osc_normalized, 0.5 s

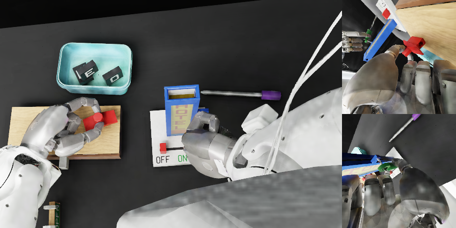R 377 -54 151, 70 -17 -69, -14 -98 10, 15, tips -42 -84 194, -42 -110 196, -24 -79 96, -4 -83 91, 16 -88 80. L 461 165 82, 16 -82 -56, 98 18 1, 17, tips -41 81 194, -42 107 195, -25 76 99, -5 79 94, 14 82 84. Camera 191 54 871, 31 -5 -95, -17 -99 0

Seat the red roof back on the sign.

[0.015, -0.005, -0.004, 0.000, 0.000, 0.000, 0.80, 0.000, 0.000, 0.000, 0.000, 0.000, 0.000, 0.000, 0.000, 0.000, 0.000, 0.000, 0.000, 0.000, 0.000, 0.000, 0.002, -0.005, 0.082, 0.000, 0.000, 0.000, 0.76, 0.000, 0.000, 0.000, 0.000, 0.000, 0.000, 0.000, 0.000, 0.000, 0.000, 0.000, 0.000, 0.000, 0.000, 0.000]
